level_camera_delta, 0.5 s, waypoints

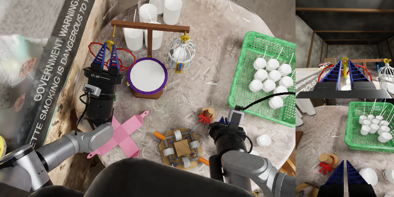R 287 857 207, 17 64 75, 98 0 -22, 11. L -117 623 375, 21 -63 75, 97 1 -26, 25. Camera 914, 0 95 32, 100 0 0

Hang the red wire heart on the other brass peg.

R500500500500500500499 L506501518499496500489
